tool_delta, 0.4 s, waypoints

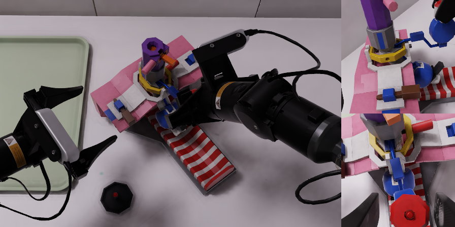R 33 673 349, -36 81 46, 86 10 49, 45. L -139 667 314, 75 31 58, 57 15 -81, 98. Camera 864, -1 90 43, 100 1 0

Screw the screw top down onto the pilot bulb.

R507499495529506459501 L500500500500500500501
